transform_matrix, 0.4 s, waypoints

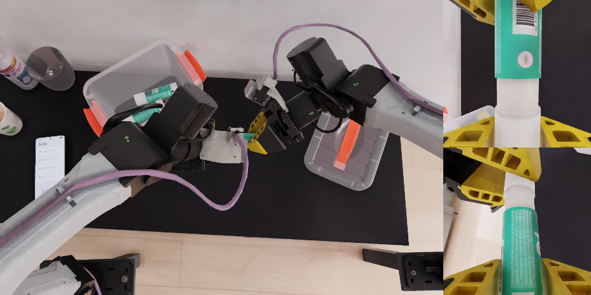R 268 36 161, -41 81 -42, 70 -2 -72, 29. L 273 122 161, 30 -38 -87, -94 4 -34, 27. Camera 109 102 771, 23 -1 -97, -2 -100 0
right matrix: 0.586 0.697 -0.414 0.268 0.589 -0.016 0.808 0.036 0.557 -0.717 -0.420 0.161; gripper: 0.029
left matrix: -0.163 -0.941 0.297 0.273 -0.923 0.039 -0.382 0.122 0.348 -0.337 -0.875 0.161; gripper: 0.027

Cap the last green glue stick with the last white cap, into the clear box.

right matrix: 0.571 0.708 -0.415 0.265 0.594 -0.007 0.805 0.051 0.567 -0.706 -0.424 0.169; gripper: 0.000
left matrix: -0.225 -0.925 0.306 0.271 -0.886 0.064 -0.460 0.090 0.406 -0.375 -0.833 0.175; gripper: 0.000
